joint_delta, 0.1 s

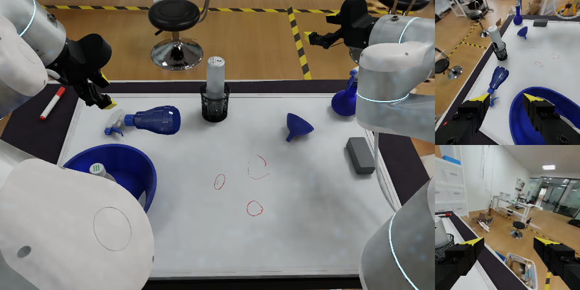R joints -84 68 -25 106 -7 97 -15, 944 -261 274, 76 55 -35, 63 -76 17, 87. L joints 139 84 31 134 15 75 3, 684 257 267, 33 -33 -88, -90 -39 -19, 59. Camera 69 33 813, 64 -2 -76, -2 -100 2

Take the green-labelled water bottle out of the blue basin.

L624553510543555408530499
